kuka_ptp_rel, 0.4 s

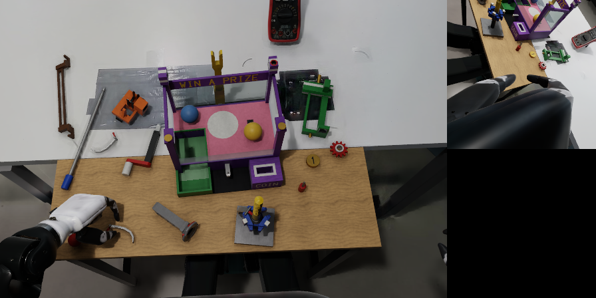R joints 62 -94 -16 -48 24 5 -54, 270 -335 212, 54 61 -58, 84 -34 42, 16, tips -6 91 167, -6 134 176, -16 97 119, -34 98 119, -51 98 109. L joints -17 43 -10 -23 34 20 -57, 355 236 20, -15 -38 -92, 98 -14 -10, 21, tips -13 96 169, -15 144 176, 1 103 122, 22 107 121, 38 110 118. Camera 149 -7 872, 40 1 -92, -3 -100 -3

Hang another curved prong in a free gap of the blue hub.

R: GRIP(21.0)
L: PTP_REL {A1 0.65, A2 -0.71, A3 -0.09, A4 0.29, A5 0.83, A6 -0.59, A7 0.39}
L: GRIP(18.7)
